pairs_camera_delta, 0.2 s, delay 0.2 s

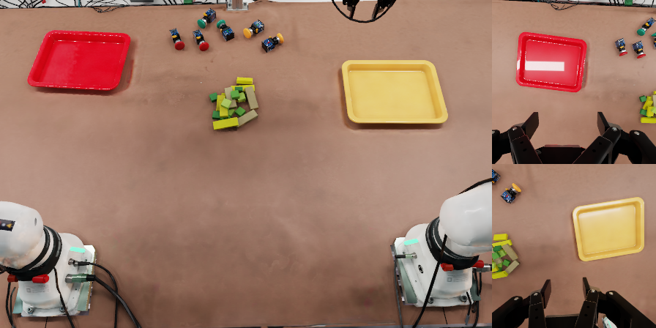R 295 -374 868, 3 49 87, 99 11 -9, 52. L -507 -446 882, 4 34 94, 100 -7 -1, 88. Camera 1016, -1 -41 -91

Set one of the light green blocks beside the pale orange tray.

R: position x=-66 y=+23 z=+38 rotation rx=+0.0 ry=+0.3 rz=+4.8 grip=+1
